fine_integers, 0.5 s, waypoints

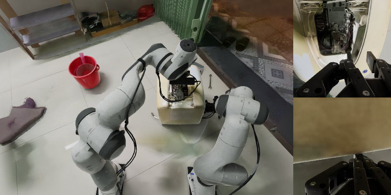R 521 -325 42, 27 87 -41, 96 -26 9, 0. L 493 -96 448, 26 1 -97, 1 100 1, 31. Camera -111 41 1218, 52 4 -86, 4 -100 -2
52134,-32460,4154,-17254,-14062,-11992,32,49295,-9619,44844,95,28790,105,3051

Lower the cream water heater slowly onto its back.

52688,-31881,5484,-16772,-13763,-12394,34,49148,-4576,48595,185,28729,65,8759
